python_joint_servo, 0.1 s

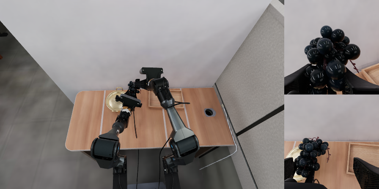R joints 16 85 -90 1 59 18, 374 -8 306, 62 23 -75, 12 -97 -21, 94. L joints -13 82 -26 2 -43 15, 387 79 197, 97 -19 -14, -22 -93 -28, 43. Camera -139 18 981, 55 -1 -84, -1 -100 0
right.servo_j([0.272, 1.491, -1.573, 0.014, 1.035, 0.319])
right.gripper.move(0.094)
left.servo_j([-0.222, 1.425, -0.459, 0.028, -0.748, 0.256])
left.gripper.move(0.043)

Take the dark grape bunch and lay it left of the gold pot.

right.servo_j([0.202, 1.440, -1.502, -0.002, 1.040, 0.191])
right.gripper.move(0.095)
left.servo_j([-0.125, 1.348, -0.458, 0.009, -0.599, 0.223])
left.gripper.move(0.000)
